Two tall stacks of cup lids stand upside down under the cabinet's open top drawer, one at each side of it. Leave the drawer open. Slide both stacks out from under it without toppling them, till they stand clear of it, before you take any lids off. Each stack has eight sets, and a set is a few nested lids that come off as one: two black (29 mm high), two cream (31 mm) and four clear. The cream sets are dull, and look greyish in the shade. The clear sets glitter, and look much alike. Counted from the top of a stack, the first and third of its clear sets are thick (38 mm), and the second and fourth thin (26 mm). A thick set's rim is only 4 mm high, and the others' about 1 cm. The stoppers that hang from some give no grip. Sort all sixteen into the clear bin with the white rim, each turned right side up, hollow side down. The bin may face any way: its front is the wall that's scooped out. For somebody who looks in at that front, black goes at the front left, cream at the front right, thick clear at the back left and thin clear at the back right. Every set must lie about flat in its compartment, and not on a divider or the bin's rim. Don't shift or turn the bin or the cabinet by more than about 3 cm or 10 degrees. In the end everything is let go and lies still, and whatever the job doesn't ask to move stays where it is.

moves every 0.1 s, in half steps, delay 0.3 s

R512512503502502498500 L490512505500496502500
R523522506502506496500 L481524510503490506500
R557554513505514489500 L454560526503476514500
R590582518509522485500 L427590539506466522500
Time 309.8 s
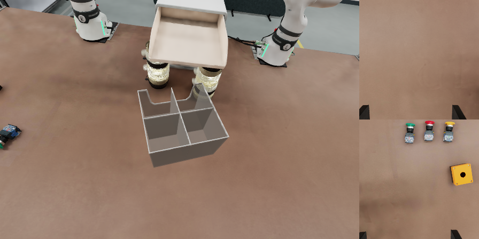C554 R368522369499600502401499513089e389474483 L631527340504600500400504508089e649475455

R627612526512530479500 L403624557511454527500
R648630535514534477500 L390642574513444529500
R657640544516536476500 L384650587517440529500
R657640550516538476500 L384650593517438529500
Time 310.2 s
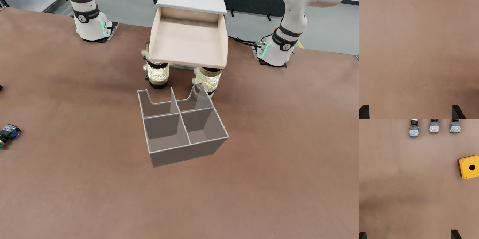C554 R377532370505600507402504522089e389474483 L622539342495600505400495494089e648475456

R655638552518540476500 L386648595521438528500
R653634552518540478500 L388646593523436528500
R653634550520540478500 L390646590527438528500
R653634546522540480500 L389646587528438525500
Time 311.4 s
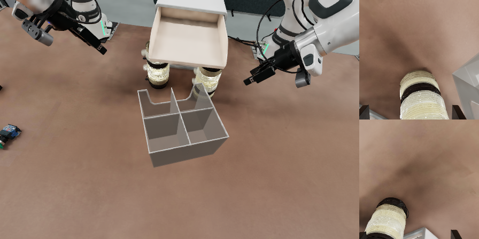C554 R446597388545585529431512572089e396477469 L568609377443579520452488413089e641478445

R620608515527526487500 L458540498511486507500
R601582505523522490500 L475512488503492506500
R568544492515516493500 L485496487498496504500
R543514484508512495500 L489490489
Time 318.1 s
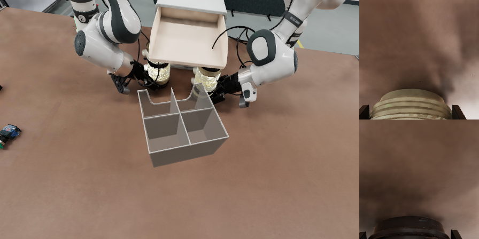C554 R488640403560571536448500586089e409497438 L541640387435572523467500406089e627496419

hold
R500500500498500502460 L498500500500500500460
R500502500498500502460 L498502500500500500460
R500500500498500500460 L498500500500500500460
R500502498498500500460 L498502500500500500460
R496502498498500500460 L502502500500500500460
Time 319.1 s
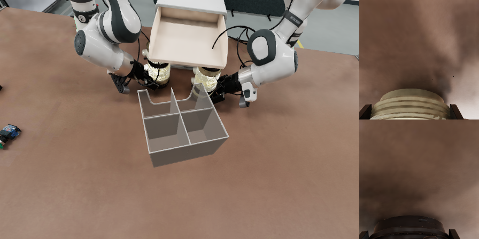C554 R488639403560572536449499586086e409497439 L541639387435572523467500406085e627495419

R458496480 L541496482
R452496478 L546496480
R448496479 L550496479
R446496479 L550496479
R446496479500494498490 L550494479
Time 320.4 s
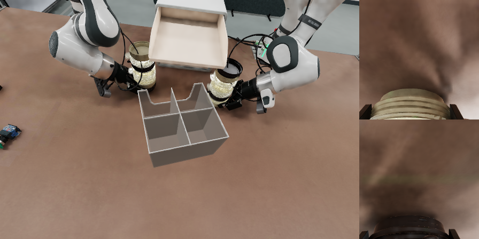C554 R471639395561572534452499588086e403496438 L559640379435572522469501405085e634494418

R446496479498492498490 L546492480
R446496477498492498490 L546492480
R448496477500490498490 L548492479
R452496476500490498490 L548490479
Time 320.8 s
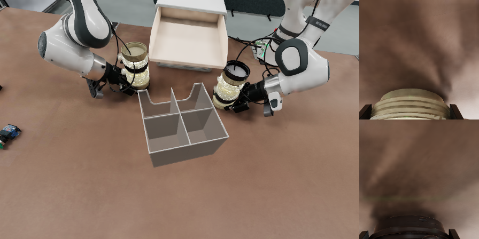C554 R465639393561572534452499588085e401496438 L565640376435572522469501405085e636493418

R458496478498490498490 L547490482
R464500479498490498490 L543490482
R472502484498490498490 L537492485
R479504488500490498490 L531492487
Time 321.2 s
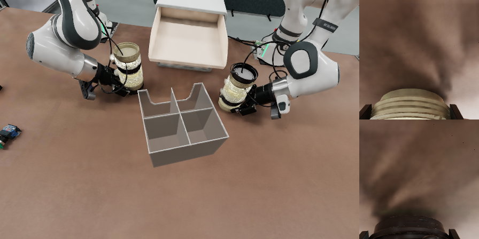C554 R458639390561572534452499588085e399495438 L572640374434572522469501405085e639493417

R485506489500492498490 L521496490
R487506489500492500490 L515498493
R487506489498492500490 L510498495
R487506489498492500490 L508498495
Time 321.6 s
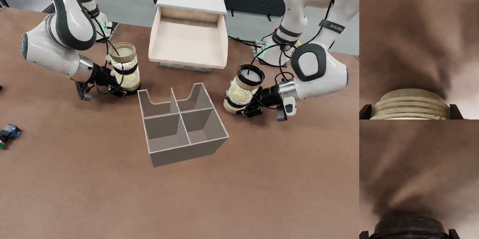C554 R456639390561572534452499588085e398495438 L576640372434572522469501405085e640493417

R487506489498492500490 L506498497
R487506489498492500490 L506498497
R489506491500492498514 L506498497
R493506493 L506498495
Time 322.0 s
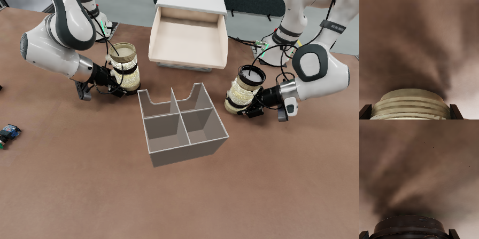C554 R456639390560572534452499587085e398496437 L576640372434572522469501405085e641493417

R491504491 L506498495500504500514
R487504489 L503498494500502500505
R468494479 L507492491500500502505
R451484470 L513490487
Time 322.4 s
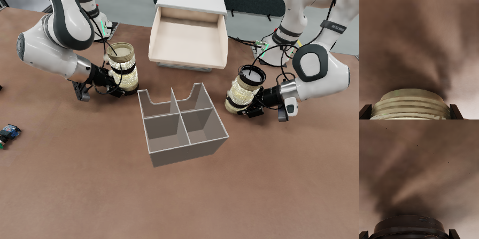C554 R454638388560572536449500586089e397496437 L577640372435572523468501405085e641493417

R438468464 L536482481
R434454460 L556476475
R449422469 L570462471
R464390479 L576450471
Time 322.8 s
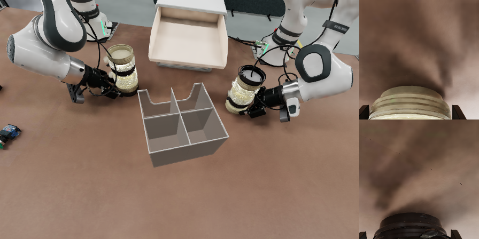C554 R448637384560572536448500586089e395496437 L579639371434572523467501406089e642492418

R490350499492496505500 L558418477
R505320516485492509500 L541392484
R524302540466478519500 L520356494
R536298565450466525500 L506330501
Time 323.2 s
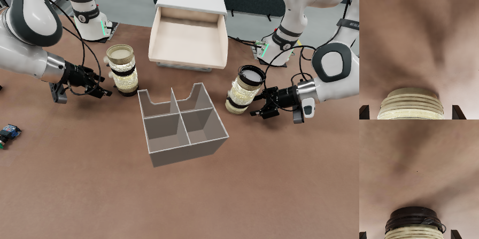C554 R440625379561570537447501585089e392492441 L590632367434571523466499406089e645489422

R548300590439450534500 L501316508499498494500
R554304605433440538500 L499310512498498496500
R552332606432434542460 L483312510482508502500
R550356602434430542460 L466318505470518507500
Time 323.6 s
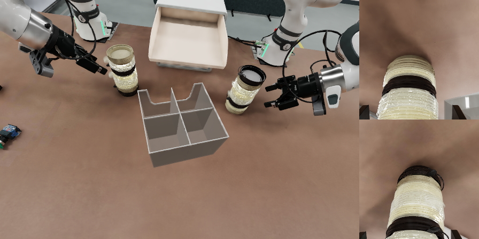C554 R444596381549581532432512572089e394481462 L592609364433570525465500406089e648481435

R543432592444430541460 L434322500447538513480
R538496583452430541460 L405322493427554519480
R528550564465444533468 L376320485409568520482
R520576544474454526476 L360318481402574523500
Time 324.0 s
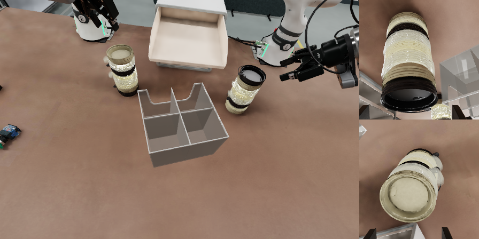C554 R453570394519597514408513536057e397474490 L588579366433571521458487410088e649475455

R508560525485472513489 L353330477398576523500
R503536512490484505500 L351346472396576526500
R502514502494492501500 L348388466394576524500
R506504499494496499500 L346422464394576522500
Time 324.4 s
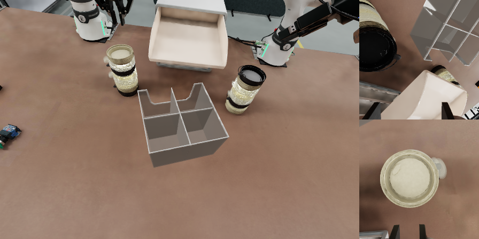C554 R456577403500600503401499510024e397474500 L572552366433573513432447450070e649474468

R506504499494498499500 L344460464395576518500
R508504499494498497500 L340482465395576516500
R506504503 L338496463397574512500
R505504506 L336502459396574510500
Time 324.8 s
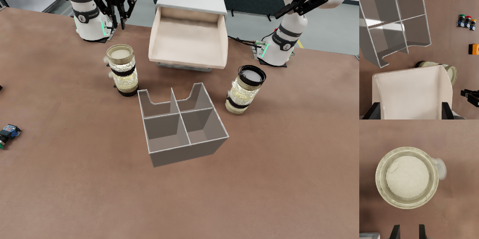C554 R456579403499600502400499508024e398474500 L553537364430572502429431517070e648474471

R501500508 L333502457396574506500
R499496506 L331502457396572502500
R498494504 L331500457395572498500
R498494502 L332502459395570496500
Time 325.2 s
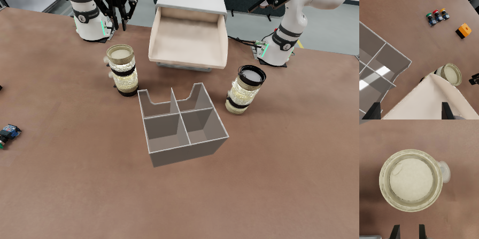C554 R457580403500600500400500507024e398474500 L533536363428569491450459576070e645474467

R498496502 L334504459395570490500
L335506457392568486500
L335506457392566482500
L333508457392564480500
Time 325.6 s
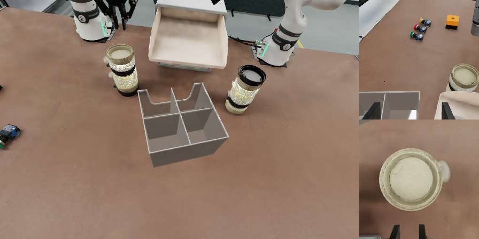C554 R457579403500600499400500507024e397474501 L512536361426565482486512598070e638476458

L334508459394562478500
L332508461395562478500
L350508464410554480500
L368508464424544483500
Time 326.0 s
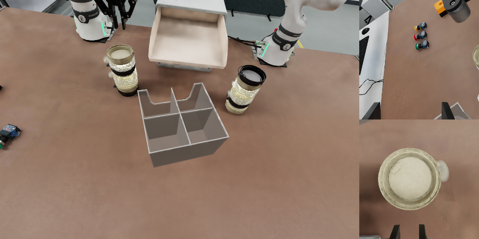C554 R456579403500600499400500507024e397474502 L493535358427562471525564573070e630480448

R504500502 L403508467449528491500
R504500502 L429506474467516495500
R504500502 L452504480484508501500
R504500502 L464504485492504503500
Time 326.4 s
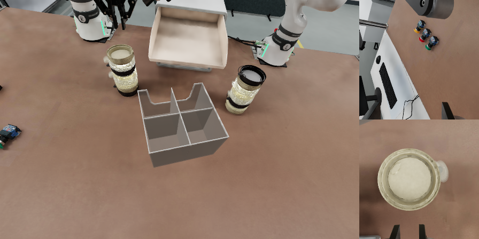C554 R456579403500600499400500507024e397474502 L476536356426558465548581532070e621485440

R504500502 L471506487496502504500
L473510488
L473512490
L471512491
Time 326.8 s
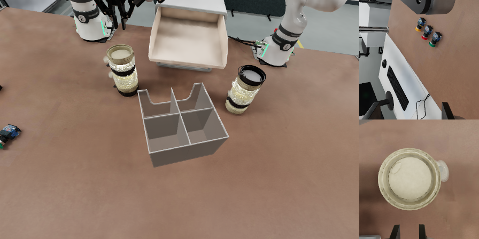C554 R456579403500600499400500507024e397474502 L474535354426557464551582524070e618488438

L473512490
L477508492
L485504493
L494500497
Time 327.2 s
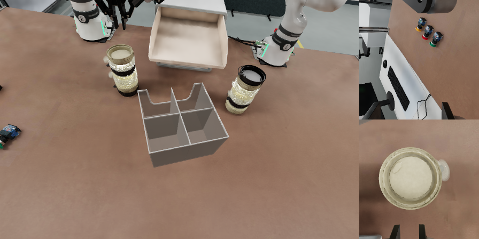C554 R457579403500600499400500508024e397474502 L472536354426556464551583524070e617489437

L502496500
L506494501
L506494503
L508498503
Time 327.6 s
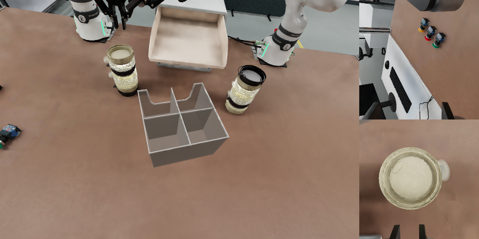C554 R457579403500600499400500508024e397474502 L469537353425555464549584524070e614491436

L509500505
L509500505
L509500505
L509500505
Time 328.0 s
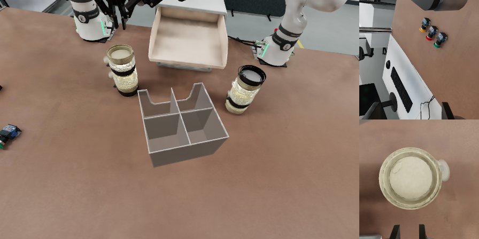C554 R457579403500600499400500508024e397474502 L469537353424554464549584524070e614491436

L509500505
L509500505
L508502503
L506504503
L506504501
L504502500
hold
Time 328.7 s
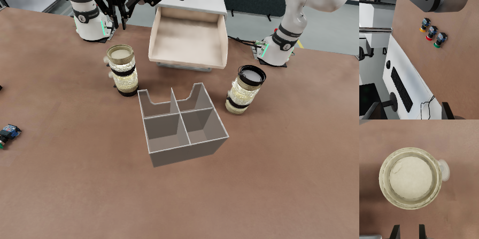C554 R457579403500600499400500508024e397474502 L470536353425555464549584524070e615490436

hold
hold
hold
hold
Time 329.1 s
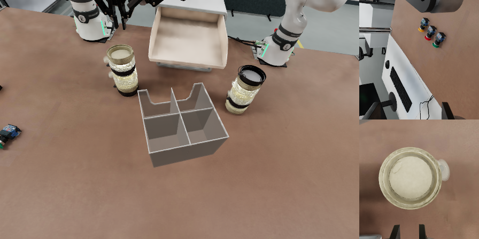C554 R457579403500600500400500507024e397474501 L471537353425555463550583524070e615490436

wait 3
R493508493
R489514485
R471530465
R457544448
R446556433
R437564425
R444564437496498504500
R453558450497498506500
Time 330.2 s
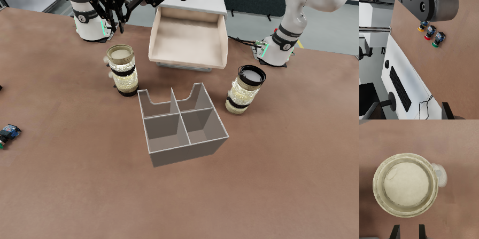C554 R453583399502600502400502508024e398474496 L471537353425555464550583524070e615490436

R469548469495498509500
R480538480493498509500
R487524487493496507500
R487516489493498507500
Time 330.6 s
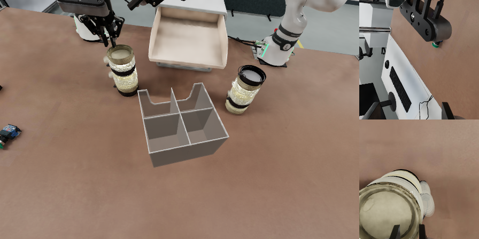C554 R447592392503600503400503509024e398474488 L471537353425555464549583524070e615490436

R485508491493498507500
R485506493493498507500
R485504493491498507500
R485504493491498507500
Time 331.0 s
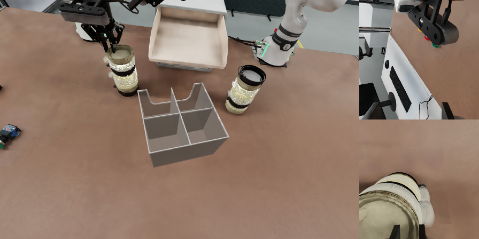C554 R447595391503600504400503508024e399474485 L471537353425555464549583524070e615490436

R485504493493498507476
R483506494493498507476
R486504497493498507476
R490504499494500505493
R492500503
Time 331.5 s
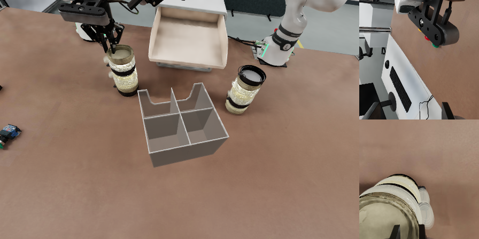C554 R447595390502600502400502507008e399474485 L470536353425555464549583524070e615490436

R492500505
R492492505
R492484505
R492470505
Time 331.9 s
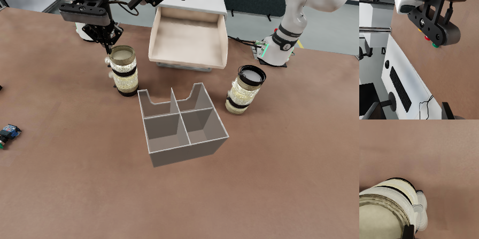C554 R446596389501600500400501506001e399474485 L470536353425555464549583524070e615490436

R492454505
R493426507
R495398507
R500384498504498496500
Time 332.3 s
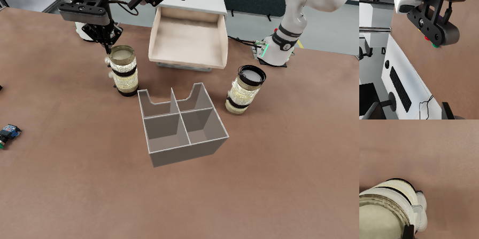C554 R446595389501600500400501507001e399474487 L470536353425555464549583524070e615490436

R501380488505496489500
R506402461514486473500
R510424437520478456500
R515440404528468435500
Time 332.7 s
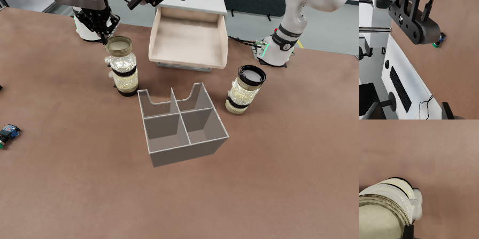C554 R445582389499600499400499507001e398474491 L470536353425555464549583524070e615490436

R521448376531462421500
R527454353530458411500
R531456338527458405500
R537456334523458403500
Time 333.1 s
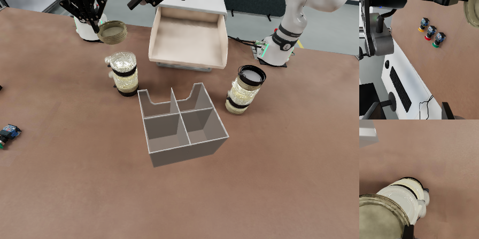C554 R443571380521597509403522495001e396475484 L470536353425555464549583524070e615490436

R539452332517460402500
R536452348510466411500 L496504498
R534452364505472419500 L492506497
R529458403501480442500 L479516490
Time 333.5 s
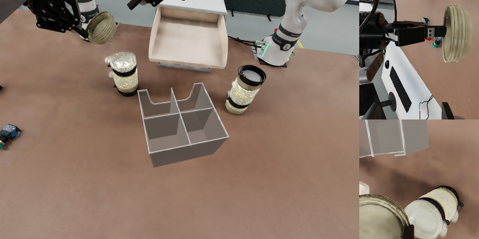C554 R444566361558577527424563485001e392482458 L470536353425555464549583524070e615490436

R528460433498484458500 L466524483
R529460461497488472500 L447536475
R528460479496492480500 L433544468
R525462490497494484500 L429546466
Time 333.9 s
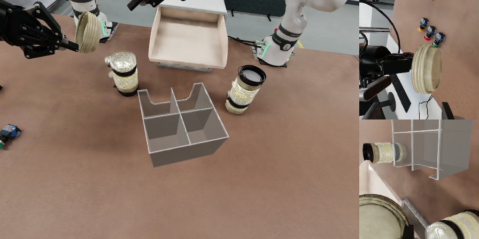C554 R444565345575556536447583482001e388496437 L470538353425556464550583525070e614491435

R522466494497496484500 L429542466
R520470494499496486500 L443530473
R520472494499496486500 L456518480
R514478495497496488500 L473506486
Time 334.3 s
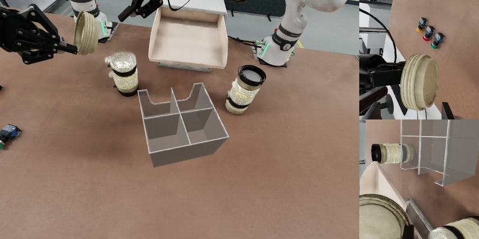C554 R446563343575554537449584480001e387499433 L463544349425556465550583525070e609497432

R509490493497496492500 L483498492
R506498495 L489496495
R502502496 L492498497
R502504498 L494500499
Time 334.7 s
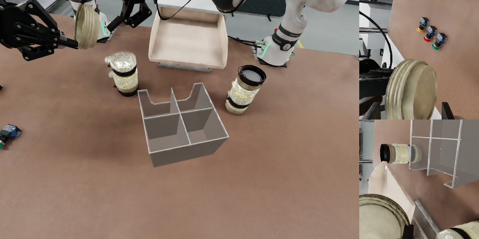C554 R448559343578551538454586479001e387500433 L458547347424555465549583525070e604502429

L494502499
L494502499
L494502499
L496502498
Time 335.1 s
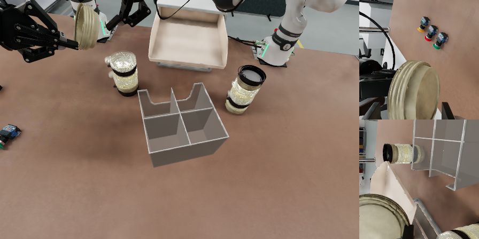C554 R448560342578550538455587478001e387501432 L458546347425555464550583525070e604502429

hold
hold
hold
hold
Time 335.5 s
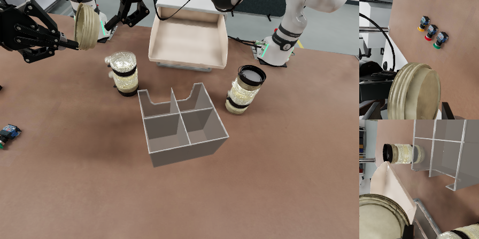C554 R448560342578550538455587478001e387501431 L457546347425555464550583524070e603503429

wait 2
L500498500
L496496500
L494494501
L492492501
L494496501500500500460
L494500501500500500460
L496502500500500500460
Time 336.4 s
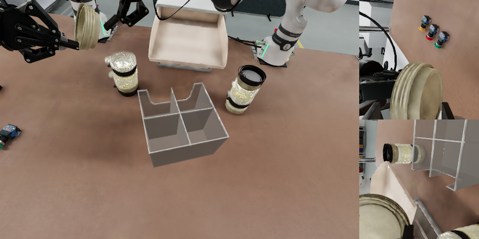C554 R448560342578550538455587478001e387501431 L457545347425555463549584524070e603503429

L498504500500500500460
L498502500500500500462
L498502500500500500463
R500500504502502500524 L498502500500500500463
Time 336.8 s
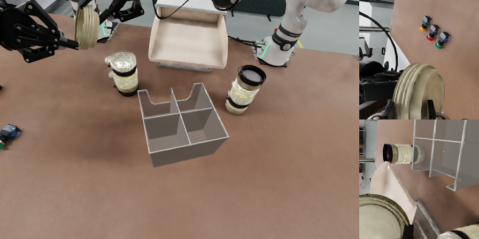C554 R448560342578550538455587478001e387501431 L456545347425555463549584524038e603503429

R502500504502502500524
R500500502502500500524
R496496500500500500510
R479486490 L502498500502498500490
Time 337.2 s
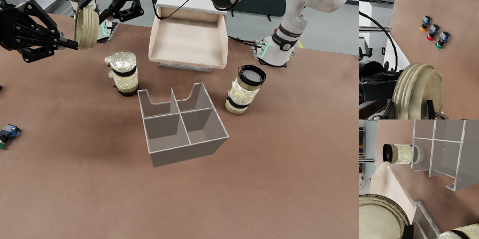C554 R448560342578550538455587478014e387501432 L456545347425555463549584524038e602503429

R460474482 L504498500504498502490
R451476492501502508500 L514508501520488504490
R450482505500506518500 L524518500537478505490
R475514551498510538500 L540534500563458508490
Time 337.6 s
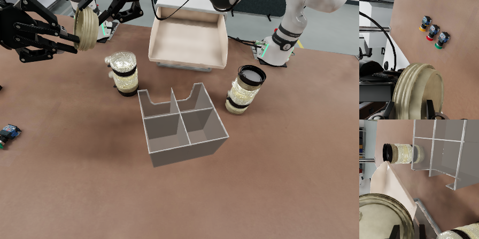C554 R447559342578550538455586478025e387500432 L456546347425555463549584525037e602504429

R497544599497514558500 L555542503583444512490
R524574650493522575500 L565544508596430513490
R538588689490526585500 L574544513600424513490
R536594714484530592500 L580544515600416513490
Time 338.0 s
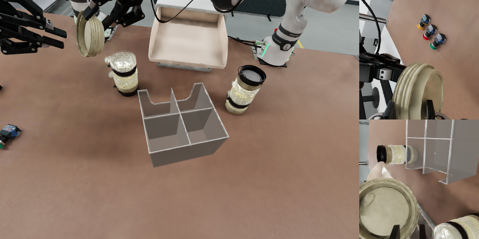C554 R442559344573559534443580481025e388494440 L459551345429561465538576553037e602503430

R538598734482532590500 L579534511596410515490
R529598722476534587500 L584546514595406511490
R519594705470536583500 L586552518593404507490
R509578664470532569500 L586554520591400506490
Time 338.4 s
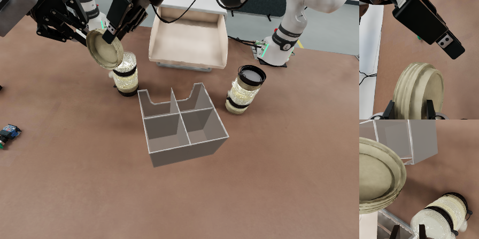C554 R450571369544587523412547490024e395479465 L467559344438573470502540592038e602502432

R504562626471526557500 L584554520587398506490
R496536571477516538500 L582552521583394504490
R495516529484510524500 L580552521579392503490
R494502497489504511500 L578552521574388499490
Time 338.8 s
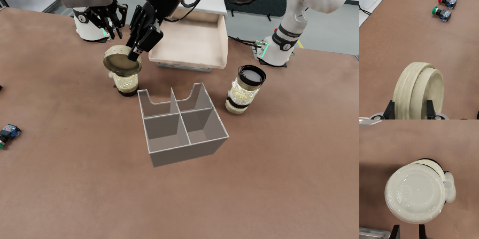C554 R456585400510599507401509504024e397474491 L478568343451584476452497587037e602501434

R496494482493500507500 L574552519572386499490
R498492480494498505500 L566550516564390498490
R500490480494498505500 L559550513558394497490
R500490480494498505500 L543544510546414496490
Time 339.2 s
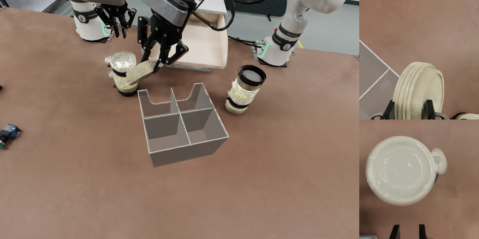C554 R455589406502600503400501508024e397474499 L490576344465592483412473539037e601500435

R500490480494498505500 L529538507536432497490
R502490482 L511524507524458500490
R505492486 L501516508514478503490
R507494491 L497508510510490503490
